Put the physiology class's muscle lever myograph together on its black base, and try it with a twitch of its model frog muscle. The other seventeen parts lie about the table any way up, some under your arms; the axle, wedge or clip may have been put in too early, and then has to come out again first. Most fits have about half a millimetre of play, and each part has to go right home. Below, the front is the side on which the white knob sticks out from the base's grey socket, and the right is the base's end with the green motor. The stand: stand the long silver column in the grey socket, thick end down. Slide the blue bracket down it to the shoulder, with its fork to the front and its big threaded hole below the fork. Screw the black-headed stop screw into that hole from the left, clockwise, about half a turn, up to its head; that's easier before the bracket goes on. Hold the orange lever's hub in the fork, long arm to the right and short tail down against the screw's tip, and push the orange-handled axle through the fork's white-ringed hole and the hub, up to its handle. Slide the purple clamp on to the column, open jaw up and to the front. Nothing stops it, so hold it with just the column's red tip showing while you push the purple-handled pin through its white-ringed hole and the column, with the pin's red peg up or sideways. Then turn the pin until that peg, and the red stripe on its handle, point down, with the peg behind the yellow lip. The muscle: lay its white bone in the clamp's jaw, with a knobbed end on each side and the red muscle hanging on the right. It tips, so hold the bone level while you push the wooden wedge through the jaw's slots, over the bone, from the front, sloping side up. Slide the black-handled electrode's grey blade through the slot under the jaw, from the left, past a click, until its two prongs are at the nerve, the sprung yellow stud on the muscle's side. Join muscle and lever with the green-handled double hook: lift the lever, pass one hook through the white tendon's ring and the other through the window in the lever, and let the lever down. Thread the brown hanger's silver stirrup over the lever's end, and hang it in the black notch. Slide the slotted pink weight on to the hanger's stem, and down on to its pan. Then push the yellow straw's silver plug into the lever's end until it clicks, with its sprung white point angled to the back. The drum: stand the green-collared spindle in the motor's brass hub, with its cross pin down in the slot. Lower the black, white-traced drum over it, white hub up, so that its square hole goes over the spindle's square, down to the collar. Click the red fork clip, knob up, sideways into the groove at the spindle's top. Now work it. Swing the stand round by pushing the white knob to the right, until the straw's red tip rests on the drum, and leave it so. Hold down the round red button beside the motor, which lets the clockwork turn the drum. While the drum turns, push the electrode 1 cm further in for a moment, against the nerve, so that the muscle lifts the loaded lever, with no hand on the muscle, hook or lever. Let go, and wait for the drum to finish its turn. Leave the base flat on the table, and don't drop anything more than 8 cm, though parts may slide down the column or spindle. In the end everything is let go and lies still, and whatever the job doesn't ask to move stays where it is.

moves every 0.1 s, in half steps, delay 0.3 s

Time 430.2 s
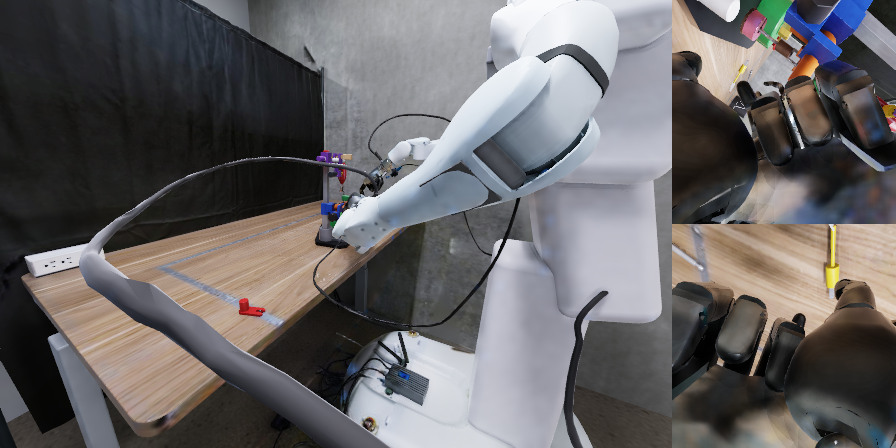C515 R540549554502600505562503422041e654479526 L518554446480568570505429570037e547493315

R503502552509500488500e479512501
R505504562511500484500
R505502579515500482500
R503502552509500488500
